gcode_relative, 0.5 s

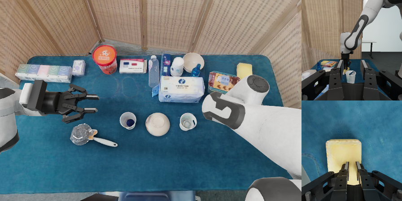R 540 -285 43, 1 0 -100, -94 35 -1, 14. L 424 230 311, 11 -99 0, -99 -11 0, 34. Camera 249 16 858, 36 4 -93, 13 -99 1

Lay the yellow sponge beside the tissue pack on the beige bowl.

T1 G91 G1 X3.7 Y-0.7 Z19.4 A0.1 B-0.1 C-0.2 S54.2
T2 G91 G1 X0.2 Y0.1 Z-0.3 A0.0 B0.0 C0.0 S34.5
